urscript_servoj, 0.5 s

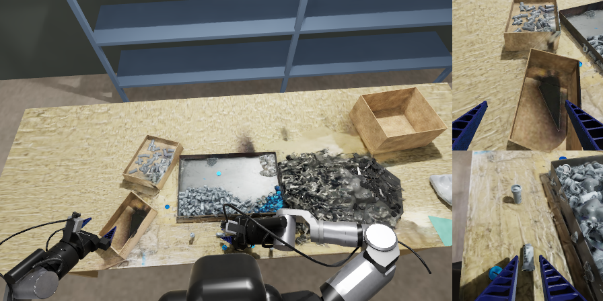R joints -69 -78 74 -135 -80 27 -96, 288 -16 30, 14 76 -64, 98 -18 0, 29. L joints 46 66 58 -123 109 51 117, 335 414 133, 74 -32 -59, -38 -93 2, 103. Camera 62 -37 1105, 48 -1 -88, -7 -100 -2
servoj([-1.2011, -1.3653, 1.2917, -2.3635, -1.3888, 0.4751, -1.6704]) # right
rq_move(183) # right
servoj([0.8099, 1.1525, 1.0134, -2.1468, 1.9049, 0.8899, 2.0463]) # left
rq_move(0) # left

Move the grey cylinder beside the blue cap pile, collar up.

servoj([-1.1702, -1.3198, 1.3045, -2.3420, -1.2943, 0.4714, -1.6139]) # right
rq_move(182) # right
